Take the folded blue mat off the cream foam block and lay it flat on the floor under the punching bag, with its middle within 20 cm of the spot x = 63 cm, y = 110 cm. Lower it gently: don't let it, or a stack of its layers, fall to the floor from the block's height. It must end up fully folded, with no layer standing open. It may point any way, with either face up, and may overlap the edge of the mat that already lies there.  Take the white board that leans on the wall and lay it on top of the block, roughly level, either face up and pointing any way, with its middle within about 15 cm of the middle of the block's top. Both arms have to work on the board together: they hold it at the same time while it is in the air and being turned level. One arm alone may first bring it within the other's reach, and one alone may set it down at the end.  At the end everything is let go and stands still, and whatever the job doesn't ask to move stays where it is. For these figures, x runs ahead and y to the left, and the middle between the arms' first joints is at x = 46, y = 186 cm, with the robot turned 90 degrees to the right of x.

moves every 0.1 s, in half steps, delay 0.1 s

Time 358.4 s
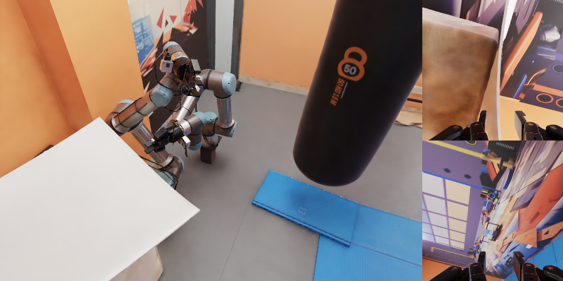C542 R489628452538504407473596493040 L430705460430496429521403485040

hold
hold
hold
hold
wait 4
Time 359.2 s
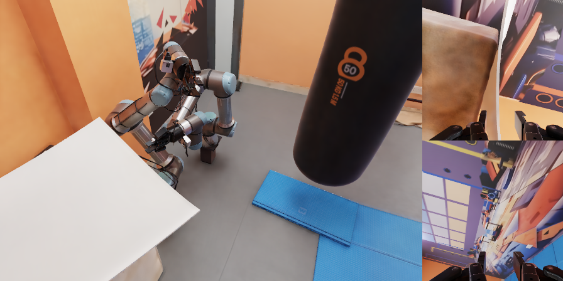C542 R489628452538504407473596493040 L431705460430495429521403485040

hold
L497504499
L497504499
hold
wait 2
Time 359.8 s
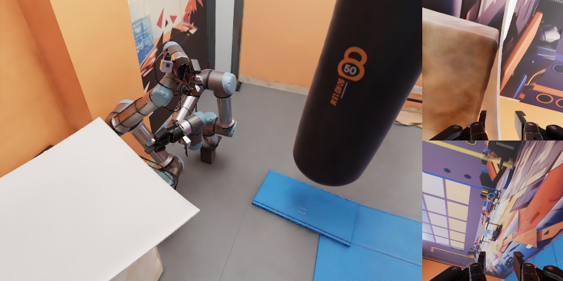C542 R489628452538504407473596493040 L431705460430496429521403485040

done
